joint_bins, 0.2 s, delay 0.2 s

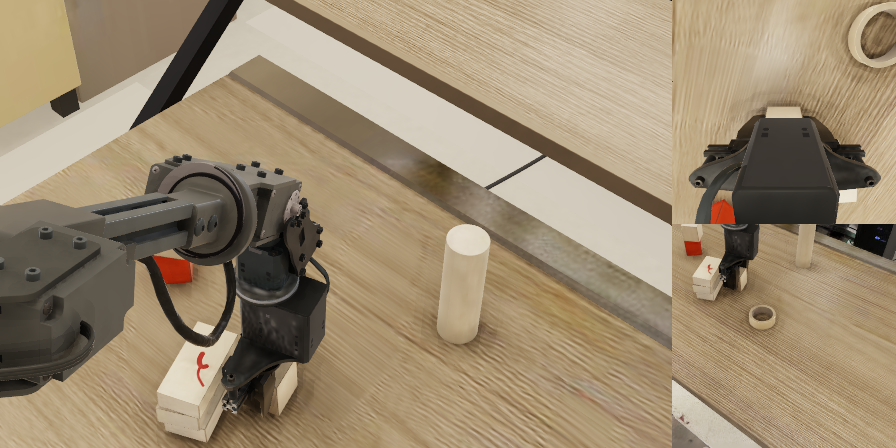R joints 22 21 15 4 55 91, 310 132 19, -2 3 -100, -94 -33 0, 29. Camera 36 -192 576, 52 49 -70, 69 -73 0

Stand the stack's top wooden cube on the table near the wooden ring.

125 117 122 126 139 117 91
